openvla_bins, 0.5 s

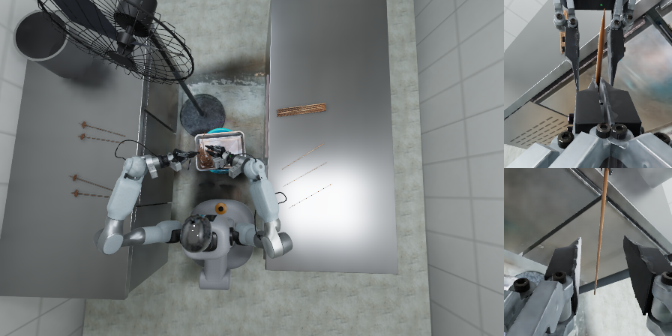R -235 -100 1173, -84 -36 41, 2 -77 -64, 29. L -272 -77 1143, 91 -26 34, -2 77 64, 2. Camera 2109, 0 -11 -99

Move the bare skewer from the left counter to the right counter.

107 119 138 127 128 127 45 128 128 128 128 128 128 0
